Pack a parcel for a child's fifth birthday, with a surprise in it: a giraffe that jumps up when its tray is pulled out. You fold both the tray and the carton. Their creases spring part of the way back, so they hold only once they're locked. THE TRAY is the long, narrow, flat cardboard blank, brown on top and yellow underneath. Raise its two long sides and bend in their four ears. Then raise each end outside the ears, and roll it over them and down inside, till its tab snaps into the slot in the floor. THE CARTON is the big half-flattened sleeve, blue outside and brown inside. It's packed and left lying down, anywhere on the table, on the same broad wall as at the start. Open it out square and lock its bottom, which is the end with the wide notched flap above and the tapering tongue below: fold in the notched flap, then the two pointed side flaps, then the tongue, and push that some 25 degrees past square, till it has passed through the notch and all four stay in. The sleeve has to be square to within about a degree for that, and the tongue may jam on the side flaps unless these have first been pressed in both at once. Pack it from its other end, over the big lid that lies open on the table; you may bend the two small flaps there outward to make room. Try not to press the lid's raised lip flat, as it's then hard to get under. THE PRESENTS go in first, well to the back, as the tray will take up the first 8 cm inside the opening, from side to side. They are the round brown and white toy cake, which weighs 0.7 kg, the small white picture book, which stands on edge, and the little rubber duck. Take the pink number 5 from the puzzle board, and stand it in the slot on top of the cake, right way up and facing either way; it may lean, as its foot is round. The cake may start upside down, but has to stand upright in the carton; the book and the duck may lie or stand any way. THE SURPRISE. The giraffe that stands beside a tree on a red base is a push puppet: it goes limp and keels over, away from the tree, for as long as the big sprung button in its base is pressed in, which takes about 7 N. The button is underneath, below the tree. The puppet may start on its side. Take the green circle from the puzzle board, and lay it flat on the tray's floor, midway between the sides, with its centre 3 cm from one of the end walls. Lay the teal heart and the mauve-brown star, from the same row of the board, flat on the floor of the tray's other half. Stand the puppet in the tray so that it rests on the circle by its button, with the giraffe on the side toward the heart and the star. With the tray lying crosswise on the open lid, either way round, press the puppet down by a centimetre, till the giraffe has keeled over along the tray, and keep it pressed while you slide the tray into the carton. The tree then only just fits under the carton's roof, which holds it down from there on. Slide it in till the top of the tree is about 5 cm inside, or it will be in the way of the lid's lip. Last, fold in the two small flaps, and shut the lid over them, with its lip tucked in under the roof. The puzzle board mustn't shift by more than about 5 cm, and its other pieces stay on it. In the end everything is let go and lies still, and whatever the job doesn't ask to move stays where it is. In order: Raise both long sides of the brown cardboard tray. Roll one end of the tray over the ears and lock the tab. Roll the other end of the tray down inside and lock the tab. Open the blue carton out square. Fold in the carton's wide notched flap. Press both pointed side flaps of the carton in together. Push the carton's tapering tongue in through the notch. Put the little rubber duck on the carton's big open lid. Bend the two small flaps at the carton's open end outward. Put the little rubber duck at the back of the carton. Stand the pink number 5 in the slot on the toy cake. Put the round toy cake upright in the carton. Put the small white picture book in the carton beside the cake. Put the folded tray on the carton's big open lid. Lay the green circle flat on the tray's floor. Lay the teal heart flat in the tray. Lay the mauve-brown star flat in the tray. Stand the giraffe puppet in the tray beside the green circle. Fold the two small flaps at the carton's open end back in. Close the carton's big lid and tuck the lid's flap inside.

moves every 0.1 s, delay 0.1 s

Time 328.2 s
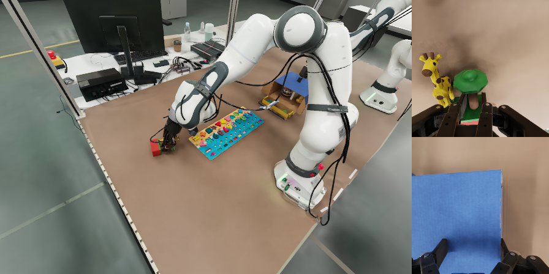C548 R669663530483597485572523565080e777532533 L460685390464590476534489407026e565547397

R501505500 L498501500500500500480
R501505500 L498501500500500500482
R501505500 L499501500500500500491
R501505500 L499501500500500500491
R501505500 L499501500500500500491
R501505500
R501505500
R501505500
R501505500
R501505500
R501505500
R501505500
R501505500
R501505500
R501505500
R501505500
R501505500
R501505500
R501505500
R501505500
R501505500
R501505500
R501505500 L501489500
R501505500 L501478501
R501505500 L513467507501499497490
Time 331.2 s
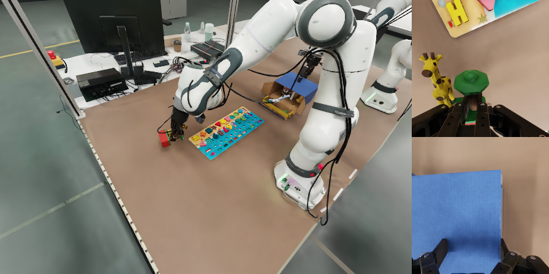C548 R669663530483597485572523565080e777532533 L474674398477595481537490408015e576536388

R501505500 L522493511503499495490
R501505500 L527496512503498494490
R501505500 L537496518504498492490
R501505500 L523494512503499495490
R501505500 L522495510503498495490
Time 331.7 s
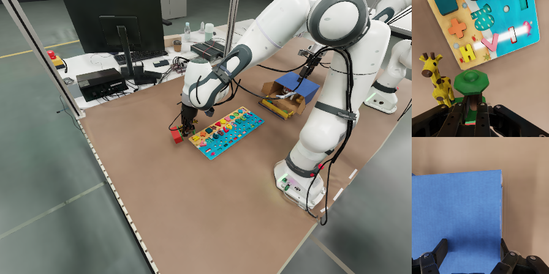C548 R669663530483597485572523565080e777532533 L487672405488598485538491408015e581532384

R501505500 L528496512503498494490
R501505500 L537495518504498492490
R501505500 L524494511503499495490
R501505500 L522496509503499495490
R501505500 L527497513503498494490
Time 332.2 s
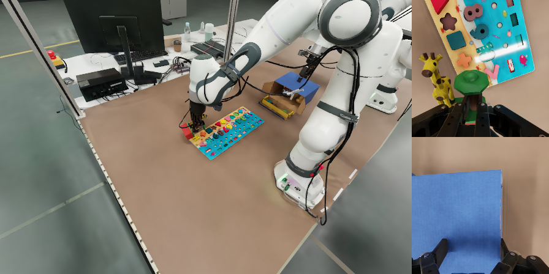C548 R669663530483597485572523565080e777532533 L498671411498599490540491409015e585530381

R501505500 L537495519504498492490
R501505500 L523494512503499495490
R501505500 L522495509503498495490
R501505500 L528496512504498494490
R501505500 L537495518504498492490
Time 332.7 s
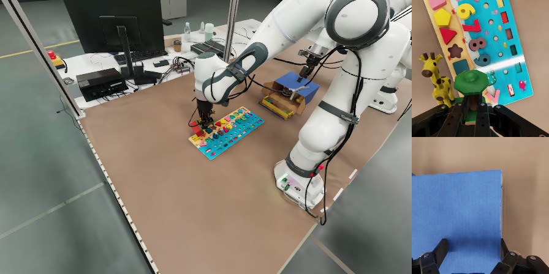C548 R669663530483597485572523565080e777532533 L513670419510599496542492410015e588528379

R501505500 L524495512503499496490
R501505500 L522496510503499496490
R501505500 L528496512504498494490
R501505500 L537495518505498492490
R501505500 L523496511503499495490
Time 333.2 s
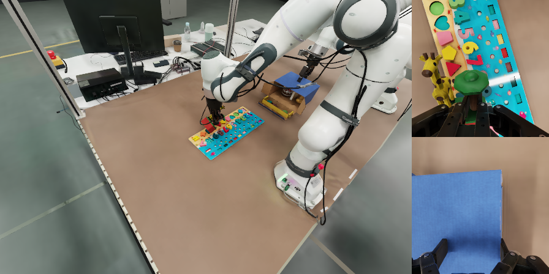C548 R669663530483597485572523565080e777532533 L527669427520598503544493410015e592527377

R501505500 L522496510503499495490
R501505500 L528496512503498494490
R501505500 L537494518505498493490
R501505500 L524496511503498496490
R501505500 L523496509503498495490
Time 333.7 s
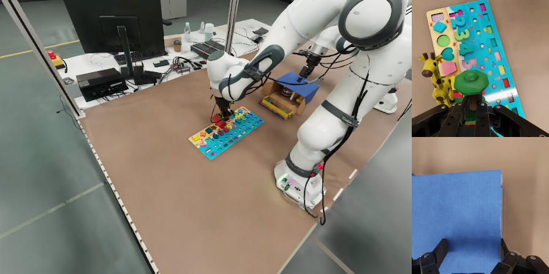C548 R669663530483597485572523565080e777532533 L540667434529595509546494411015e595526375

R501505500 L527496513504498494490
R501505500 L536495518505498492490
R501505500 L524496511503499496490
R501505500 L522496509503499495490
R501505500 L528495513504498494490
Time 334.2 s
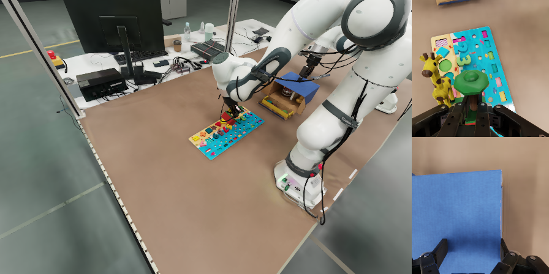C548 R669663530483597485572523565080e777532533 L551666440538591515548495413015e597526374

R501505500 L537495518506498493490
R501505500 L524496511504499496490
R501505500 L522496510504499496490
R501505500 L526496512504498494490
R501505500 L536495518505498492490
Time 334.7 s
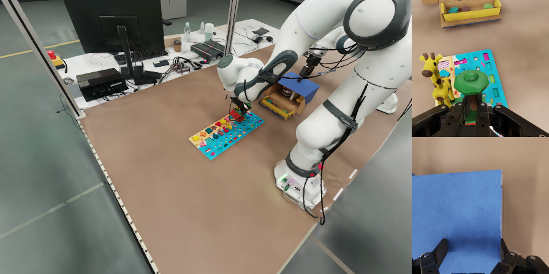C548 R669663530483597485572523565080e777532533 L565665448547585524550496414015e599525373

R501505500 L524497511503499496490
R501505500 L522496510504499496490
R501505500 L528495512504498494490
R501505500 L537495516505498492490
R501505500 L524496511503499496490
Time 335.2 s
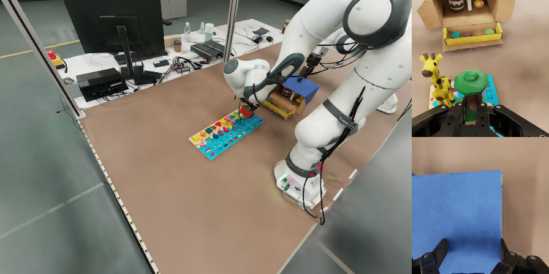C548 R669663530483597485572523565080e777532533 L580664455554578530553497415015e600525374

R501505500 L522496511504498496490
R501505500 L527496512505498494490
R501505500 L537495517506498493490
R501505500 L523497510503499496490
R501505500 L521497511503499496490
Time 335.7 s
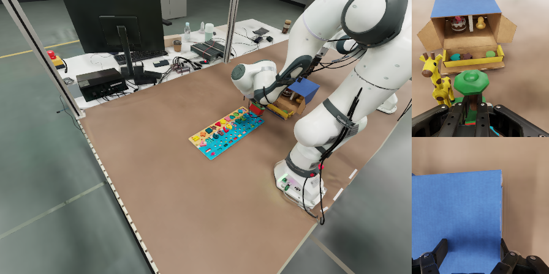C548 R669663530483597485572523565080e777532533 L593662462560571538555498416015e602525376

R501505500 L526497513505498494490
R501505500 L534496516506498493490
R501505500 L524498510503499496490
R501505500 L517497508503499497490
R501505500 L516497508503499497490
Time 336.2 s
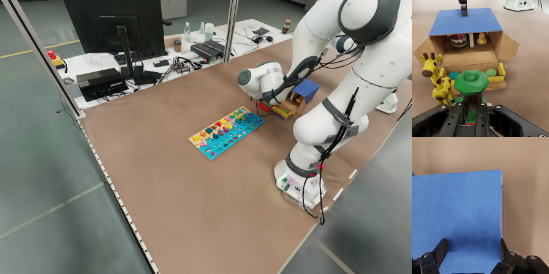C548 R669663530483597485572523565080e777532533 L603661469564563544557499418015e602525378

R501505500 L519498508503499496490
R501505500 L515498505502499497490
R501505500 L510497504502499498490
R501505500 L509497503501500498490
R501505500 L509498503
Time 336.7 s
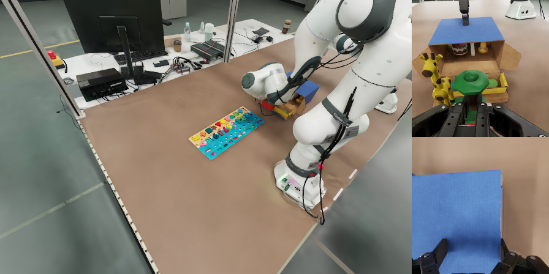C548 R669663530483597485572523565080e777532533 L610661472566559547558500419015e603526380

R501505500 L508498503501500498490
R501505500 L508498503
R501505500 L509497503502500498490
R501505500 L506498501
R501505500 L503499500
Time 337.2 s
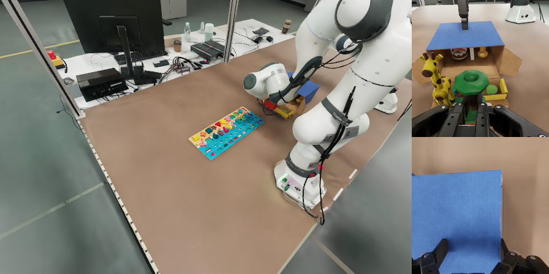C548 R669663530483597485572523565080e777532533 L613660474567556549559500419015e603526381

R501505500 L502499499
R501505500 L501498499
R501505500 L501498499
R501505500 L501498499
R501505500 L501498499
R501505500 L501498499
R501505500 L501498499
R501505500 L501498499
R501505500 L501499499
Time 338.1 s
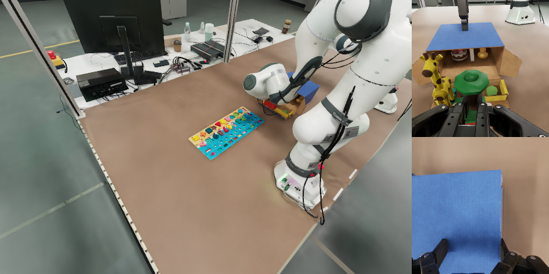C548 R669663530483597485572523565080e777532533 L613660474567556549559500419015e603526381

R501505500
R501505500
R501505500
R501505500 L510501501
R501505500 L519502502500501499490
R501505500 L525503504
R501505500 L522504505500501499490
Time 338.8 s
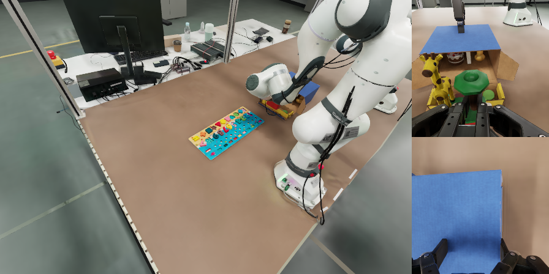C548 R669663530483597485572523565080e777532533 L618660474568555548558499418015e604526381

R501505500 L521505505
R501505500 L522504505
R501505500 L523504506500501499490
R501505500 L523504505
R501505500 L521505505
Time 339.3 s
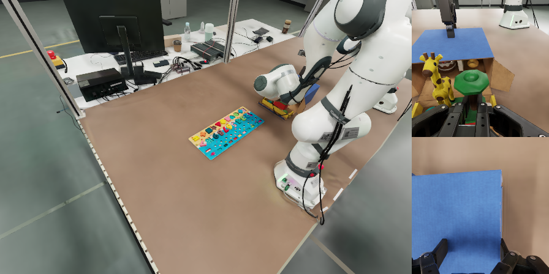C548 R669663530483597485572523565080e777532533 L630662476571554546556498417015e606526384

R501505500 L520504505501501500490
R501505500 L514503503
R501505500 L507506503
R501505500 L505508503
R501505500 L505506502
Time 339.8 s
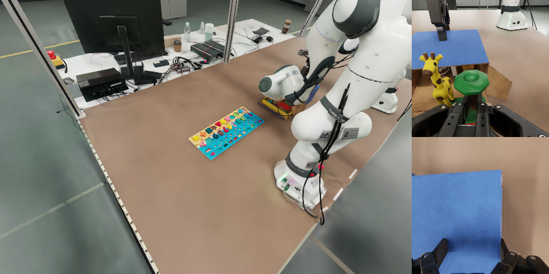C548 R669663530483597485572523565080e777532533 L638664477572553545555498416015e608527387

R501505500 L503507503
R501505500 L500507502
R501505500 L500509502
R501505500 L501507503500500499490
R501505500 L502506504
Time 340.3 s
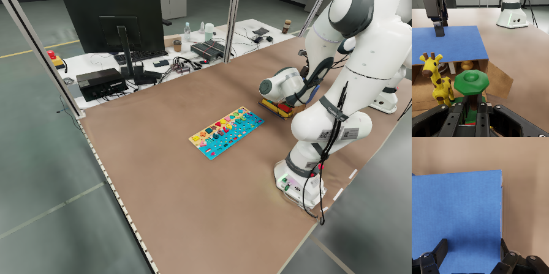C548 R669663530483597485572523565080e777532533 L639667478572553545555498416015e608529391

R501505500 L503505504501500499490
R501505500 L503503504502499499490
R501505500 L503500503
R501505500
R501505500
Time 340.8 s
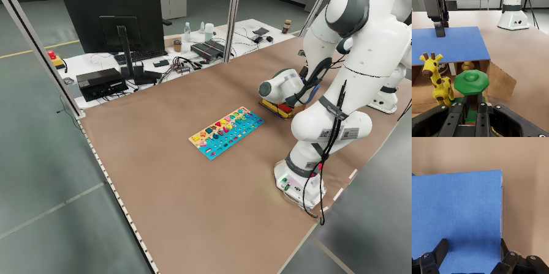C548 R669663530483597485572523565080e777532533 L640668479572551546555498417015e607530394

R501505500
R501505500
R501505500
R501505500
R501505500
R501505500
R501505500
R501505500
R501505500
R501505500
R501505500 L499502499501500498490
R501505500 L498503499502500497490
R501505500 L497503499503501497490
R501505500 L497502499503500497490
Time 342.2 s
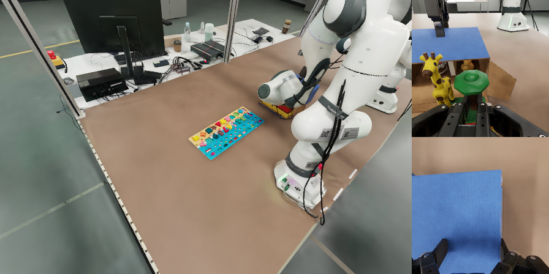C548 R669663530483597485572523565080e777532533 L639669479573549547555498417015e607530395

R501505500 L499501499502500497490
R501505500 L499503498502500497490
R501505500 L498503498503500497490
R501505500 L498502499503500496490
R501505500 L498503499502500497490
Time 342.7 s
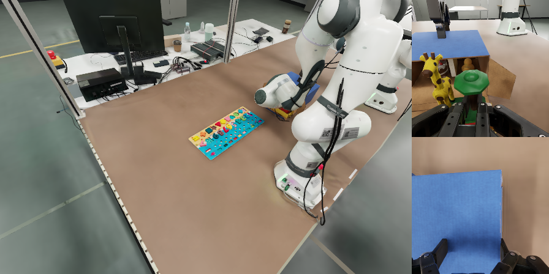C548 R669663530483597485572523565080e777532533 L639670478575543549555500417015e605532399

R501505500 L499503499
R501505500 L500504499
R501505500 L501505499e528505511
R501505500 L500506500e532508513
R501505500 L501508500
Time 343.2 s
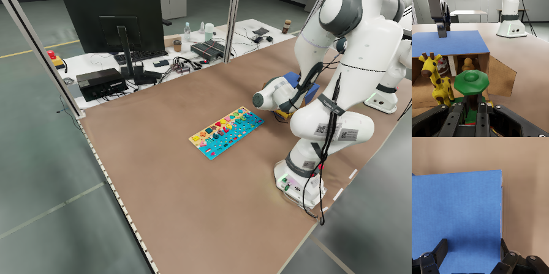C548 R669663530483597485572523565080e777532533 L638672478576541550555500416015e610535404

R501505500 L500509499
R501505500 L499508499e522510512
R501505500 L498506499e518508509
R501505500 L500505499
R501505500 L499502499
